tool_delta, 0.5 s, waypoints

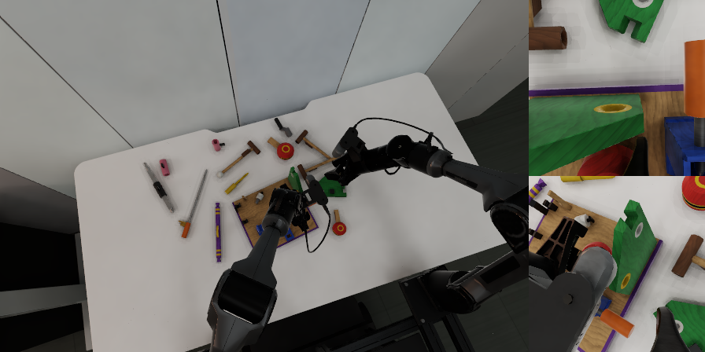R 198 766 266, -57 82 9, 54 29 79, 46. L 105 868 172, 23 97 11, 43 0 -90, 47. Camera 916, 0 95 31, 100 0 0

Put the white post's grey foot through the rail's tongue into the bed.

R500500500500500500499 L500502472499500499501
